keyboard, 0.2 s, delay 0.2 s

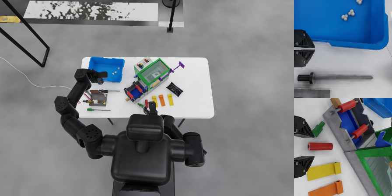R 11 1226 382, -18 76 62, 98 12 14, 41. L -404 1227 624, 5 97 25, 0 25 -97, 4. Camera 1294, 0 93 36, 100 0 0

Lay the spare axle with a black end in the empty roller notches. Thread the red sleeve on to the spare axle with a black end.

R> x1 L> a5 f4 s15 k8 j5 z20
